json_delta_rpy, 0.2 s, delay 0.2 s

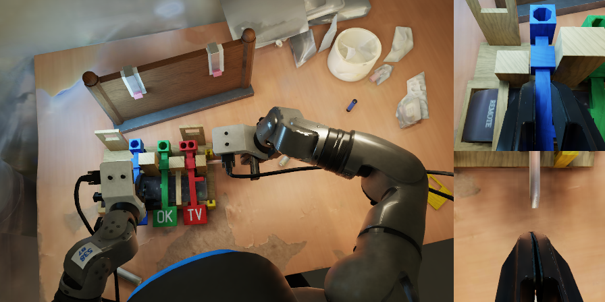R 272 -133 40, 9 32 -94, 94 -35 -3, 0. L 320 74 60, 72 -26 -64, -33 -94 1, 12. Camera 90 -14 687, 32 -14 -94, -40 -92 0

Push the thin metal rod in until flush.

{"left": {"position": {"x": -0.1, "y": 0.4, "z": -2.6}, "grip": 0.00}}
